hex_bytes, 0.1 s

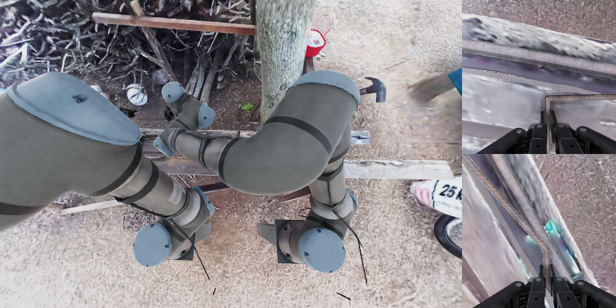R -205 739 408, 1 100 0, 51 0 86, 9. L -475 735 356, 0 100 -1, 99 0 16, 9. Camera 754, -1 93 38, 100 2 0

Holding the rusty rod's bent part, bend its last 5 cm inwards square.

7E080F7FE808807880FFD7F882E7FE800800800FFF
